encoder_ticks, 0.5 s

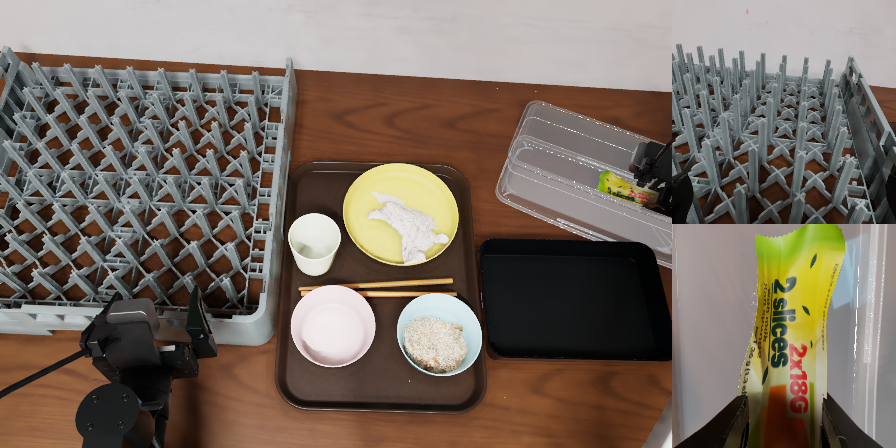R joints -24 147 131 -66 -20 -93, 500 -424 51, 26 25 -93, 92 -37 16, 31. L joints 6 1 0 -8 0 -4, 241 278 176, 98 12 -15, 13 -99 7, 91. Camera 15 54 846, 46 2 -89, 7 -100 1
1780,3720,3538,1295,1821,988,31,2116,2061,2048,1957,2051,1998,91

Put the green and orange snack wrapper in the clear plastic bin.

1775,3745,3569,1298,1818,984,0,2116,2061,2048,1957,2051,1998,91
